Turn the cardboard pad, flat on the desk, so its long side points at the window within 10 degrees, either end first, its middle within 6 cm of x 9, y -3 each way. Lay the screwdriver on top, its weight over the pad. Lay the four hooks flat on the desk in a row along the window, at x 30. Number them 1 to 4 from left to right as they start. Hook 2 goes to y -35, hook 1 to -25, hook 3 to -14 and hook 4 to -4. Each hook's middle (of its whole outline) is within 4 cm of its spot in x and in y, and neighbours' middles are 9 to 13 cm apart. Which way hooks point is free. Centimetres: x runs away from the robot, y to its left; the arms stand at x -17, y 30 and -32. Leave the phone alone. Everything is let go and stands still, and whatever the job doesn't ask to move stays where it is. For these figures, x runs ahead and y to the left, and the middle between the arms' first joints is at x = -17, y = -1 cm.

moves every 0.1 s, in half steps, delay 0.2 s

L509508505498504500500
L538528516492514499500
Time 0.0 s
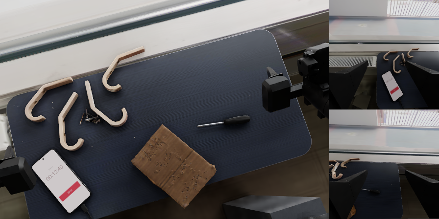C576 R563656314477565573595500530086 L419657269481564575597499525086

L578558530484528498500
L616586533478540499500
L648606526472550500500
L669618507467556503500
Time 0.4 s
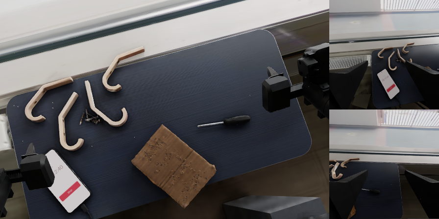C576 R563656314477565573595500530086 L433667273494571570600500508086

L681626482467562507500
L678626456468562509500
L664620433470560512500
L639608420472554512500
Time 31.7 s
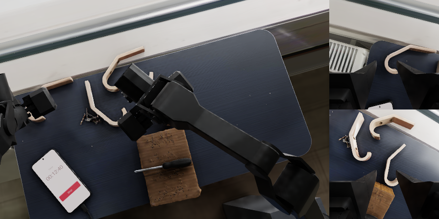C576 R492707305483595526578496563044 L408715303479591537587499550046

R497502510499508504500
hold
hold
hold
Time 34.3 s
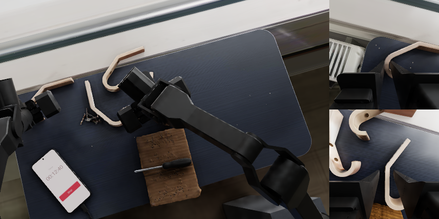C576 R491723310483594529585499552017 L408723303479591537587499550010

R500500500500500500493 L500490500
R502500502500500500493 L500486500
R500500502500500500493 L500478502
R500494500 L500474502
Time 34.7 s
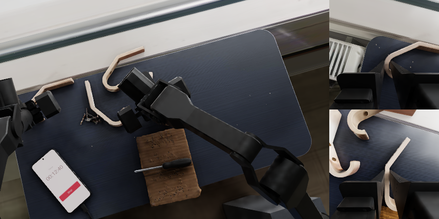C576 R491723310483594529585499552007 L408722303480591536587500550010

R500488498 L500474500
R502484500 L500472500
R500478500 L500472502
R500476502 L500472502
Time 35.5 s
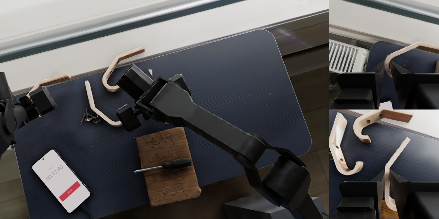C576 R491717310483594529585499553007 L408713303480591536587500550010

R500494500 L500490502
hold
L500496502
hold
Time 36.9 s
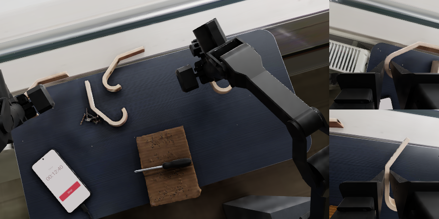C576 R539716335489594531594499535007 L408710303479591537587500550010

R588504507500508500493
R534502501
R506500501
hold
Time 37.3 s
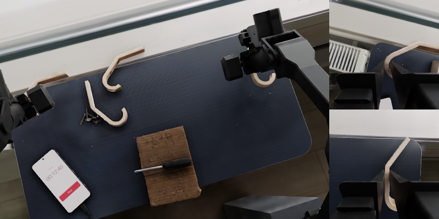C576 R559717339491594532596499529007 L408710303479591537587500550010

hold
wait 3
L519500511500508500490
L573500537500528500490
L646502566498554500490
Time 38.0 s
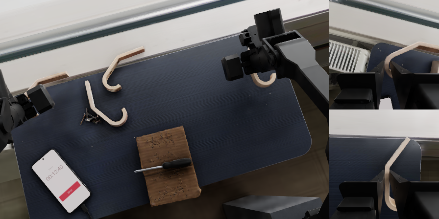C576 R559717339491594532596499529007 L409710303480591537587500549010

L713504576498576500490
L755504566500586500490
L769506540502588502490
L753506511502582502490
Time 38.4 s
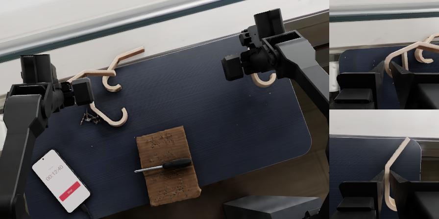C576 R559717339491594532596499529007 L440711315496591541599499512010

L707506492502566500490
L629506487502542500490
L550504493500516500490
L506500501
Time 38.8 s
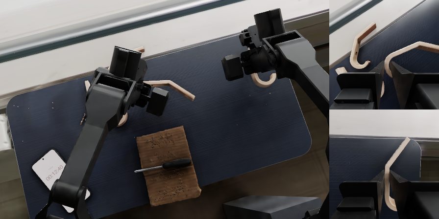C576 R559717339491594532596499529007 L486712317517591539592499461010

hold
hold
hold
hold
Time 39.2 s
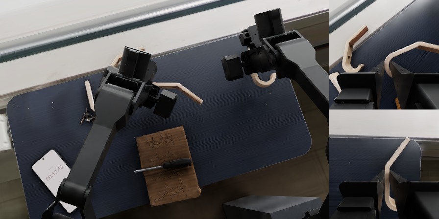C576 R559717339491594532596499529007 L489713317518591538591499458010

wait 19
R498510500 L500512500
R498520498 L500526498
R500522500 L502530500
R500520500 L500528502
R500516500 L502528500
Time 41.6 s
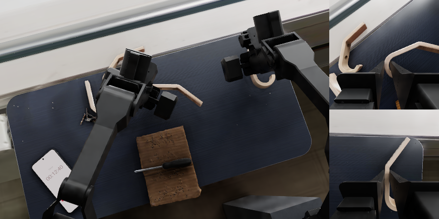C576 R559720338491594532596500529007 L489717317518591538591499458010

R500514500 L500530500
R500510500 L500522500
R500508500 L500516500
R500502502500500498520 L500508500500500500517
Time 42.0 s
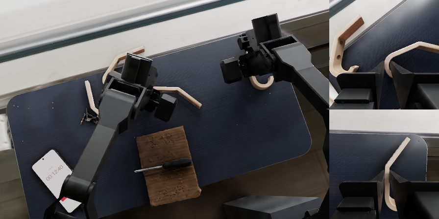C576 R559722338491594532596500529007 L489721317518591538591499458010

R500502500500500498520 L500504502500500500517
R500502500500500500518 L500502500500500500516
hold
R502494500 L500494500
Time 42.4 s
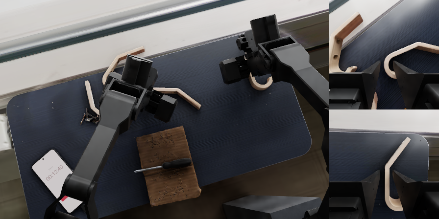C576 R558723338491594532596499529028 L489723317518591538591499458029

R500488500 L500486500
R502482500 L500476500
R500480500 L500476500
R500480500 L502476498500502500518
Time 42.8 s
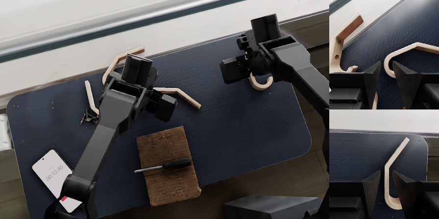C576 R558721338491594532596499529027 L489721317518591538591499458027

R500482500 L500474500500500500518
R500480500500500500517 L500472500502500500509
R500478502500500500517 L500472500
R500478500500500500507 L502474500
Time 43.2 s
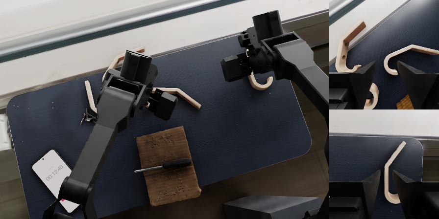C576 R558718338491594532596499529032 L489716317518591538591499458047

R500478500 L502474500
R500488500 L500484500
R500494500 L500494500
R500500500
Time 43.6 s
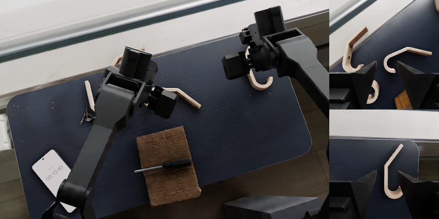C576 R558714338491594532596499529045 L489711317519590538590499457045

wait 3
L494502501500496500500
L479502507504488501500
L456504512510476501500
L435502515514466500500
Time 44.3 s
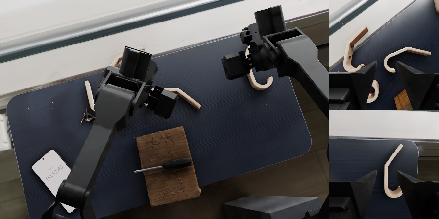C576 R558714338491594532596499529045 L488711317517590539592500460045

L419506512518458499500
L408504507521454497500
L401502497523450497500
L403502488523452495500
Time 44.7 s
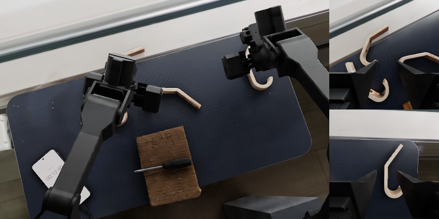C576 R558714338491594532596499529045 L473712320504585553599504487045

L408502478523454495500
L421500476521462495500
L439498477517470496500
L464498485510482498500
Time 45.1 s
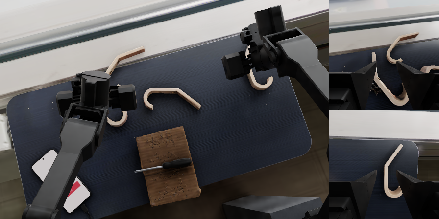C576 R558714338491594532596499529045 L457713317489576563599502515045

L487498494504492499500
hold
hold
hold
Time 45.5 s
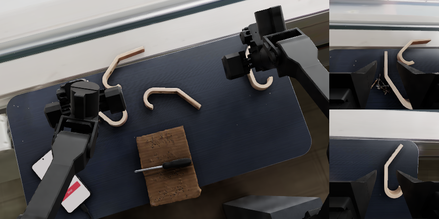C576 R558714338491594532596499529045 L450712314482572567596499526045

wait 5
R478500497500492500500
R420502482500472500500
R352502460500448500500
R308504433500430500500
R306504415500426500500
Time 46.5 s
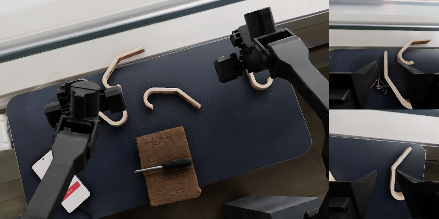C576 R548714336488594531592499540045 L450712314482572567596499526045

R333502412500436500500
R394500436500458500500
R458502471500484500500
R495502495
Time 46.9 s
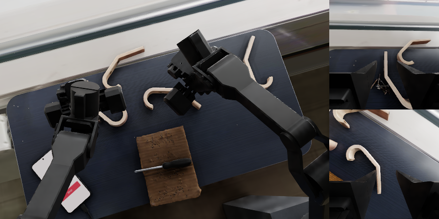C576 R511714318474594521562500579045 L450712314482572567596499526045

hold
hold
hold
hold
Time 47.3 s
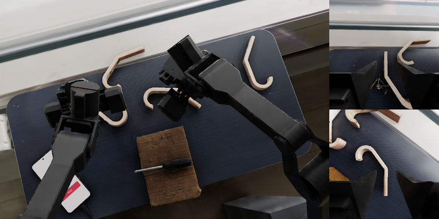C576 R511714318474594521561500579044 L450712314482572567596499526045

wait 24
R500510500500500500488 L500510500500500502488
R498520500500500500488 L498520500500500502488
R498522500 L500528500
R500520500 L500530498500500502505
R500518500 L500526500
R498518502 L500528498
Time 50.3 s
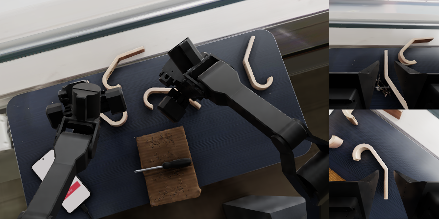C576 R511718318474594521561500579033 L450715314482572567596500526034

R500516500 L500526500
R500514500 L500524500
R500510500 L498520500
R500508500 L500516500
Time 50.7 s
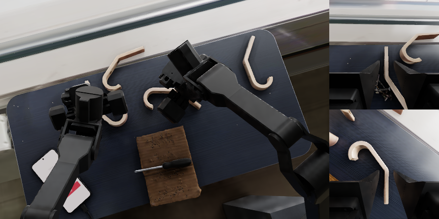C576 R511721318474594521561500579032 L450720315482572567596500526032

R500506500500500500467 L500512498500500500467
R500504500500500500467 L500506498500500500467
R500502502500500500482 L500504498500500500482
R500502500500500500492 L500504498498500500493
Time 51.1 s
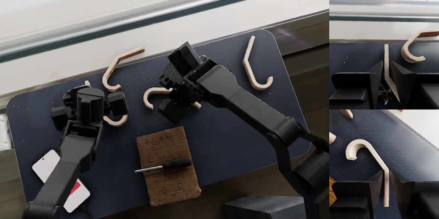C576 R511723318474594521561500579008 L450723314482572567596500526007

R498500500500500500492 L500504498498500500493
R500502498500500500492 L500502498500500500493
R500498500 L498496498
R500492498 L500492498
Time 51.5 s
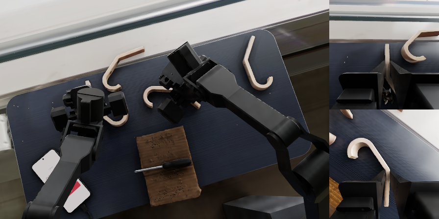C576 R511723318474594521561500579008 L450723314482572567596500526007

R500486500 L498482500
R500484500 L500474502
R498480502 L500470502
R500478500 L500470500
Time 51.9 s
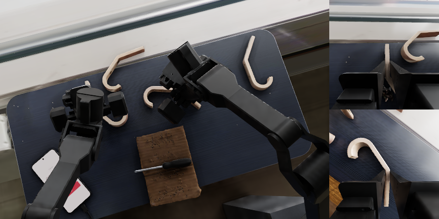C576 R511721318474594521561500579008 L450720314482572567596500526007

R500478500 L502472500
R500480500 L500472502
R500482500 L500472502
R500480500 L500472500
